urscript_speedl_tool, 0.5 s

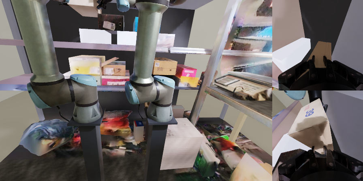R -295 -277 1029, -71 28 65, 0 -92 40, 38. L -493 -283 1026, 44 25 86, -5 -95 31, 37. Camera -2, 2 36 93, 100 -5 0

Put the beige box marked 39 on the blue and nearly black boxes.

speedl(in_tool([-0.045, 0.002, -0.040, 0.01, 0.04, 0.00]), a=5) # right
rq_move(144) # right
speedl(in_tool([-0.051, -0.001, 0.030, -0.01, -0.03, -0.01]), a=5) # left
rq_move(144) # left
